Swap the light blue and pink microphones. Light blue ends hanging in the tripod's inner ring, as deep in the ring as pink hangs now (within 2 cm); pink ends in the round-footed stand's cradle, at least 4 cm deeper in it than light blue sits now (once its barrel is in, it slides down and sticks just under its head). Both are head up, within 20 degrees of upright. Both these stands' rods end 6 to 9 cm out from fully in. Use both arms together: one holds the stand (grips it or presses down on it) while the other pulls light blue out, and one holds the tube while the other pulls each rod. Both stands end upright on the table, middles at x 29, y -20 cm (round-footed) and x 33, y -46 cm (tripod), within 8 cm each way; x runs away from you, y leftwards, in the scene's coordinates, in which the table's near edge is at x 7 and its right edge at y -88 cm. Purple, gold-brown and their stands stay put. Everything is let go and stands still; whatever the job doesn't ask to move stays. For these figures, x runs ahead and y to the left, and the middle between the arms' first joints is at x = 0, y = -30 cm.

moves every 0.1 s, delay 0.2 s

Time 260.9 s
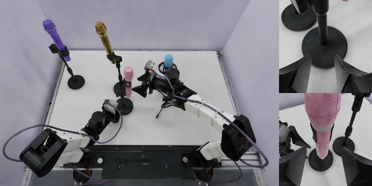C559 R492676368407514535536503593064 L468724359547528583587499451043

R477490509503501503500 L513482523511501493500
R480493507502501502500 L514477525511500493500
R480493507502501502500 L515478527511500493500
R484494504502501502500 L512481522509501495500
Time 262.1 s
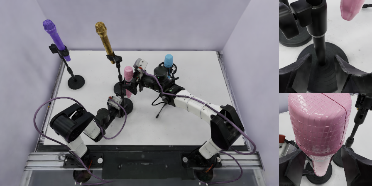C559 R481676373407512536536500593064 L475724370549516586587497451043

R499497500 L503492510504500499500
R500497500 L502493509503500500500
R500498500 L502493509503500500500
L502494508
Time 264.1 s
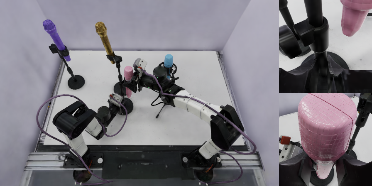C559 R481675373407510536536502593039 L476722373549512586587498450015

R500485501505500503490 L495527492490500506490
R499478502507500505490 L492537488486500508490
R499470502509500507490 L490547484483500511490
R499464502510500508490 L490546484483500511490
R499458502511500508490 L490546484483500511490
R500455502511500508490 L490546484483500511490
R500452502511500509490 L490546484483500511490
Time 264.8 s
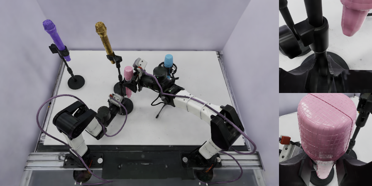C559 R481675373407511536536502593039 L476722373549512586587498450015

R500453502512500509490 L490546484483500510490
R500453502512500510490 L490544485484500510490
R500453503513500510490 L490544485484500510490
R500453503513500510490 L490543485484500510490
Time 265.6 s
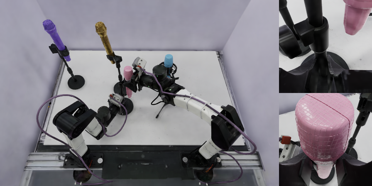C559 R481675372408513536536503593038 L476722373550512586587499450015

R498474501508500506490 L495522493492500505490
R499478502507500505490 L496518494493499504490
R499481502506500505490 L497515495494499503490
R500483502506500504490 L497513496495499503490
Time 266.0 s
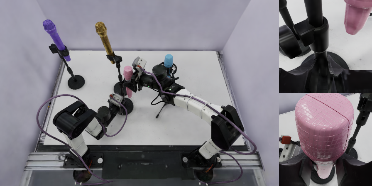C559 R481675372408514536536503593038 L476722373550512586587499450015

R499485502505500504490 L497511497496500502490
R499487501505500503490 L498508498497500502490
R499490501504500503490 L499505499498500501490
R500492501503500502490 L499502499499499500490
R500492502503500502490 L499502499
R500492501503500502490 L499502499
R499492501503500503490 L499502499
R499492501503500503490 L499502499
R499492501503500503490 L499502499
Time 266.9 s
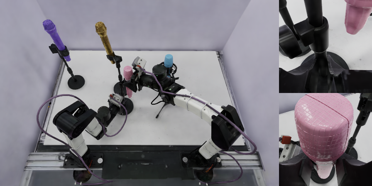C559 R481675372408514536536503593038 L476722373550512586587499450015

R500492501503500503490 L499502499
R499492501503500503490 L499502499
R499492501503500503490 L498502500
R499493501503500503490 L498502500
R499493501503500503490 L498502500
R499493501503500502490 L499502499
R499493501503500502490 L499502499
R499493501503500502490 L499502500
R500493501503500502490 L498502500
R500493501503500502490 L498502500
R499493501503500502490 L499502500
R499493501503500502490 L499502500
R499487501506500505490 L496514496495500503490
R499480502508500507490 L494526493490500506490
R499471502511500509490 L492536489487500508490
R498461502513500511490 L491544485484500510490
R499454502514500512490 L492544486484500510490
R499447502515500513490 L492543486484500510490
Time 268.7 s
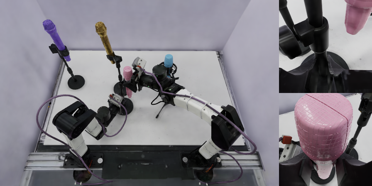C559 R480674372407513535535503594038 L476722373550512586587499450015

R499445502515501512490 L492542487485500510490
R500444502514501512490 L491542487485500510490
R500445502514501512490 L491542487485500510490
R501445503514501512490 L491542488485500510490
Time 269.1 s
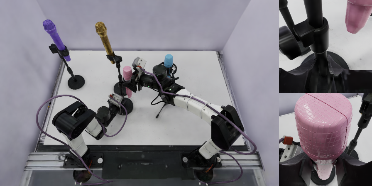C559 R480674372407512534534503594038 L476722373550512586587498450015

R500445502514501512490 L492542488485500510490
R500445502514501512490 L492542488485500510490
R500445502514501512490 L492542487485500510490
R500445502514501511490 L492542487485500510490
R500456503511501509490 L494534490488500508490
R500465503509501507490 L495527493490500506490
R501477503507502505490 L496522495492500505490
R502480503506502504490 L496523494492501505490
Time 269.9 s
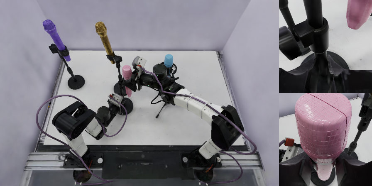C559 R480671372406511533533502594038 L476721373549512586587498451015

R502485503505502503490 L498519495493501504490
R502489503504503502490 L499515496495501503490
R502492503503503501490 L500512496496501503490
R502495503502503501490 L500509497497501502490
R503498504501503500490 L501507498498501502490
R503500504 L501504499499501501490
R503503504500503499490 L501502500
R503504503500503499490 L501502500499501501490
R503504503500503499490 L501503500
R503503503500503499490 L502503500
R503503503500503499490 L502503500
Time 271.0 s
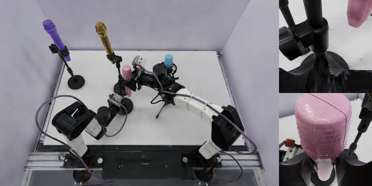C559 R480671372406510533533502594038 L476721373549512586587498451015

R503503504500503499490 L502503500
R503503503 L502503500
R503503503 L502503500
R503503503 L502502500
R503503503 L502502500
R502503503 L501502500
R502503503 L501502500
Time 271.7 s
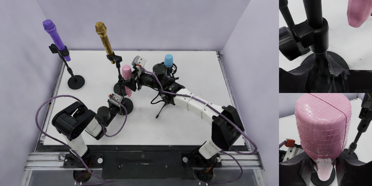C559 R480671371406511534534502594038 L476721373550512586587498450015

R502503503 L501502500
R502503503 L501502500
R502503503
R501503502
R501503502
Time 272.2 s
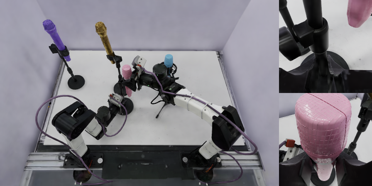C559 R480671372407511534535502594038 L476721373550512586587498450015

R501503502
R501503502
R501503502
R501503502
R501503501
R501503501
R501503501
R500503501
R500503501
R500502501
R500501501500500499527 L499501500500500500528
R500500501500500499527 L499501500500500500528
R509498498500500499526 L495498491499500500526
R512513483491495497500 L493476488505500496500
R517535473483491492500 L492462485507500495500
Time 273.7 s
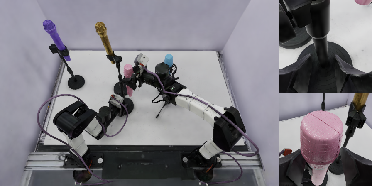C559 R483663376409502542541493591063 L475729371549522584587499450041

R522550472478490489500 L491461484506499495500
R514564473475489487500 L496463491506499495500
R499572476472487486500 L499471498506499495500
R486581479470486485500 L503481502505500496500
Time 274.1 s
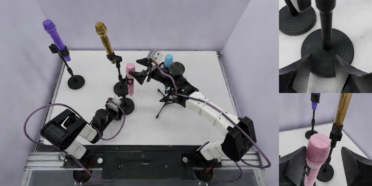C559 R493648374412488546547483587064 L471726364548526584587499450042

R479588482468485484500 L504484504505500495500
R479588482468485484500 L505478506507500494500
R479587483468486484500 L506474507509500493500
R479587483468486484500 L507471508510500492500
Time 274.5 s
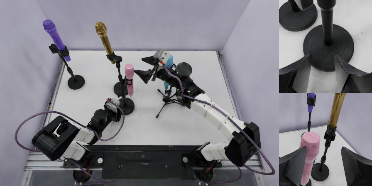C559 R497646374413486547549481585064 L469727362547530583587500451042

R480584484469487484500 L507470508510500492500
R483574484471488486500 L507471508510500492500
R498554481476491488500 L504471503508500493500
R512533480483494491500 L501476498505500495500
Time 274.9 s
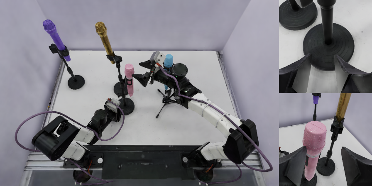C559 R494656373410495543543488589064 L469726362547529583587500451042

R520519481488496493500 L498483494502500497500
R524510484492498495500 L496495491498500500500
R523504486493499496500 L495509491494500503500
R517506490494500496500 L494515489492500505500
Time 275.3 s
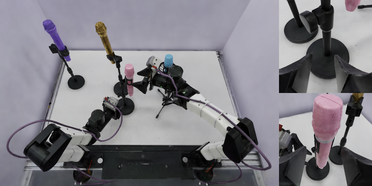C559 R494664368407505537537497593064 L470716363549518585587498450042

R511510491493499495500 L493515488492500505500
R508513493493500495500 L493512488493500504500
R508514494493500495500 L493511488493499504500
R508513495493500495500 L493514488492499504500
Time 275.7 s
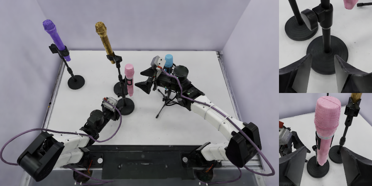C559 R497662367407504536536496593064 L469716361549521585587498450042

R508512496493500495500 L494515489492499504500
R507510496494500496500 L494515493494499504500
R505508496495500496500 L496514495495499503500
R503506496496500497500 L497513497495500503500
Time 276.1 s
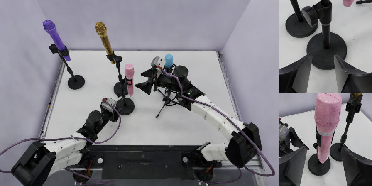C559 R498664366407507536536499593064 L468715358549524584587498450042

R501505498497500498500 L498510497496500502500
R500503500 L498510497497500502500
L499507498
R499498501 L499504499
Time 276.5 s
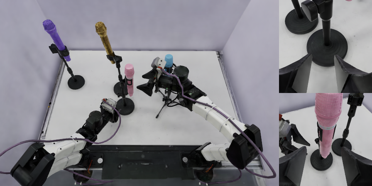C559 R499666365407510536536501593064 L467717358548526584587498451042

R499497501
R499497501
R500497501
R500497501
R500497501
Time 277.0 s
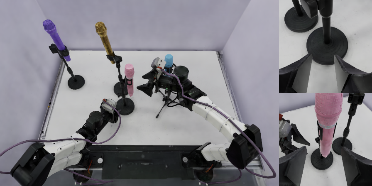C559 R499666365407511536536502593064 L467718357548527583587499451042

R499497501
R499497501
R499497501
R500497501
R500497501
R500497501
R499497501
R499498501
R500497501
R500498501
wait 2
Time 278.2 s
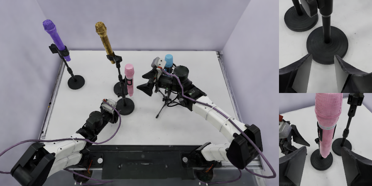C559 R499666365407510536536501593064 L467718357548528583587499451042

done
